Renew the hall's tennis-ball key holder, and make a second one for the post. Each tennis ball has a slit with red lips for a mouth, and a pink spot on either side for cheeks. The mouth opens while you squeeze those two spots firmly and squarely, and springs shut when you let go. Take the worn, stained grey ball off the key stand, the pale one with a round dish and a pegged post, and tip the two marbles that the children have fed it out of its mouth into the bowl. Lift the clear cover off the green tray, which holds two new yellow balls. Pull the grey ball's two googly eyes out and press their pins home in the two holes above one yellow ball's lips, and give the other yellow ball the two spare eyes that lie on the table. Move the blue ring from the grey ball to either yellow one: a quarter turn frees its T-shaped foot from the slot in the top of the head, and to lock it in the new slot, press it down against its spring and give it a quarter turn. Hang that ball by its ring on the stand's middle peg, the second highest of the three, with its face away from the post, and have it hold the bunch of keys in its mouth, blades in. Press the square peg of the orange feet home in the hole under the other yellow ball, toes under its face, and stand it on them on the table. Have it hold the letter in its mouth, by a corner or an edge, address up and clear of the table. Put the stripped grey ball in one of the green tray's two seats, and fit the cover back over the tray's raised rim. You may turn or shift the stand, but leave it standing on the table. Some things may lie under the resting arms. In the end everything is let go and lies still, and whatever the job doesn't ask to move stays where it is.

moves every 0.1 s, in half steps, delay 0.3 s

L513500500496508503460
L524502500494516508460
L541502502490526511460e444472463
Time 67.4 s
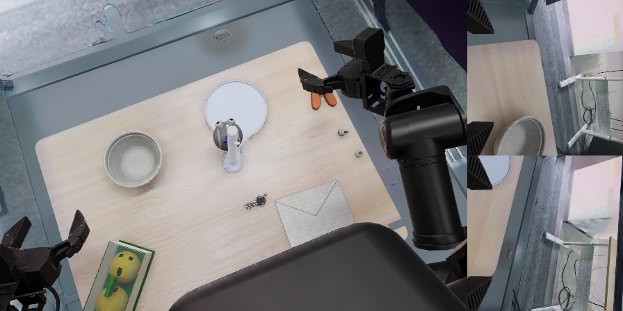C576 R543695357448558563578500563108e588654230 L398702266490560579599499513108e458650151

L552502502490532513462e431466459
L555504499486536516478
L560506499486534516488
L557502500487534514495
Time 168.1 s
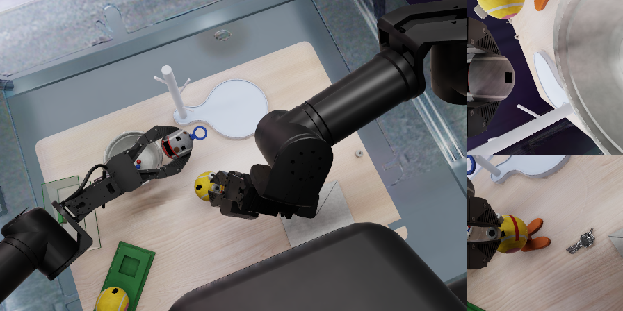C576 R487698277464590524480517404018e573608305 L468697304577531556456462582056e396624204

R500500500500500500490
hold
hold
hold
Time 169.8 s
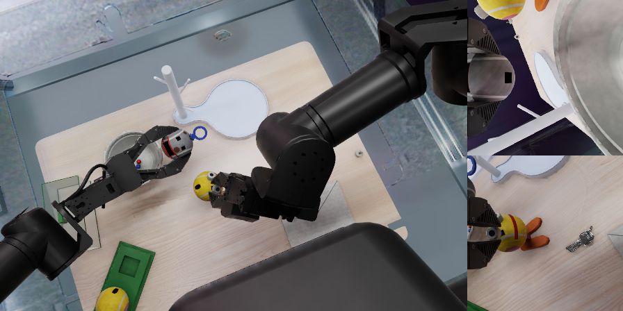C576 R487697276464590525479518404018e573608305 L468697304577531556456462582056e396624204

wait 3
R497506501
R496510503
R497508501
R497510501498500499490
R495512502
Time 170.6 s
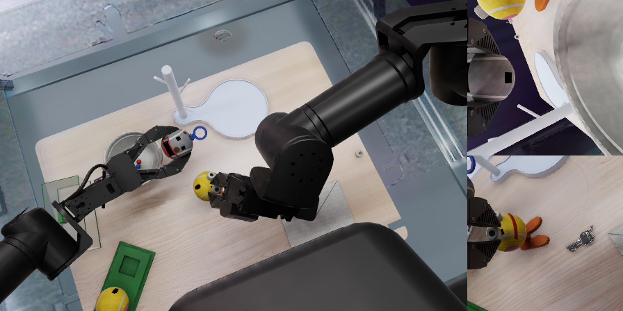C576 R487698276464590524479517404018e573608305 L468697304577531556456462582056e396624204

R497510505
R496510503
R496512503
R496512503
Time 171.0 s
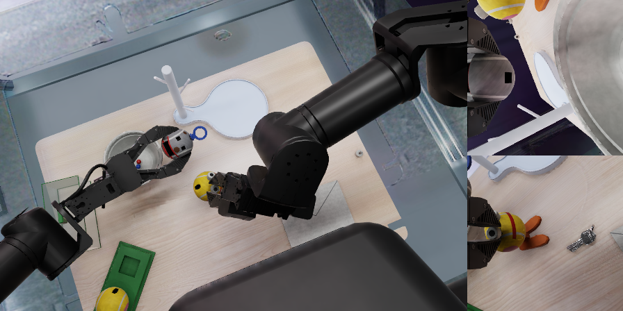C576 R486700277464590524479517404017e572609305 L468697304577531556456462582056e396624204

R498510504
R499506502
R500500500
R500500500
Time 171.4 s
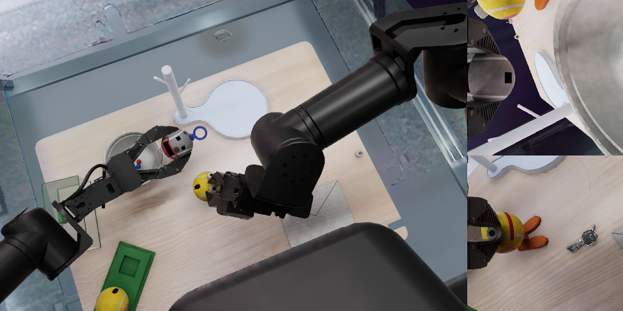C576 R485702277464590523479517404017e571610305 L468697304577531556456462582056e396624204

R500498500
R502496501
hold
hold
hold
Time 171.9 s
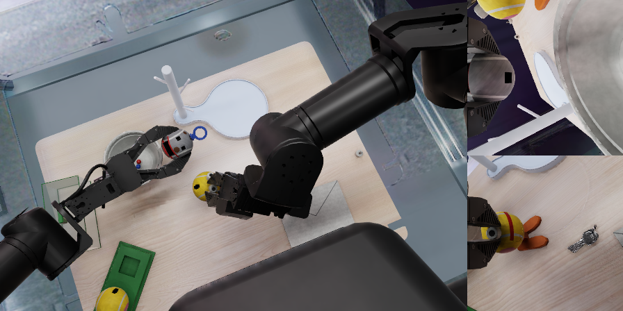C576 R485702277464590523479517404017e571610305 L468697304577531556456462582056e396624204

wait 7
R500500500500500500518
R500500500500500500518
R500500500500500500515
R500500500500500500507
hold
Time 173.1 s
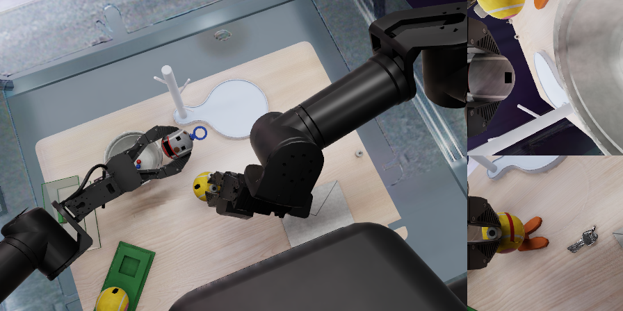C576 R485701277464590523479517404023e571610305 L468697304577531556456462582056e396624204

hold
hold
hold
R507480494
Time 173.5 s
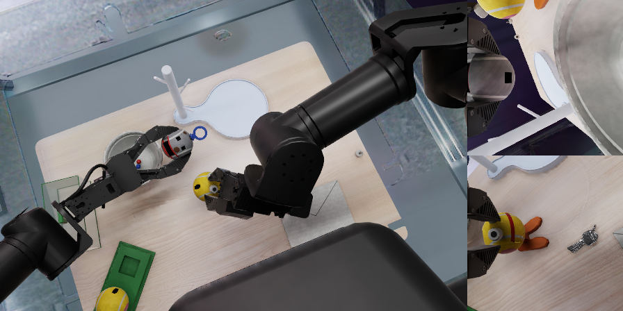C576 R485701277464590523479517404034e571609305 L468697304577531556456462582056e396624204

R516460490
R514446498496500505500 L502490501502500496490
R512444508490502507500 L504482500505500494490
R508438530484508510500 L504468500510500487490
R505434542478510514500 L504456502514500484490
R505428555475512517500 L507450503515500483490
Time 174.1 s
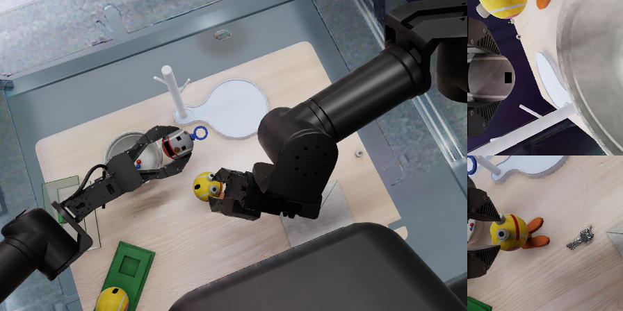C576 R488694276463591521478514403034e576606305 L469696304578529556456462581056e396624204

R504426557473512516500 L509446504516500481490
R502426563475512517500 L510446502516498481490
R498426561475512517500 L508448502516498481490
R498428556473514516500 L511446501516500481490
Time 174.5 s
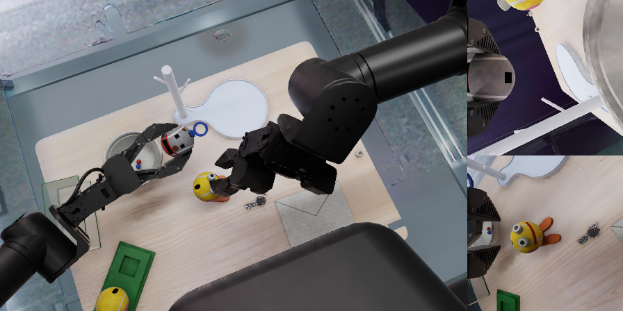C576 R489680282456589507472493404034e590597305 L470686303581514557452460578056e397626203

R496428556473514516500e534488485 L510446502516500481490
R494432555473512516500e526494488 L509446504516500479490
R490434550472512518500 L509446504516498479490
R491438544473512516500 L507450503515498483490
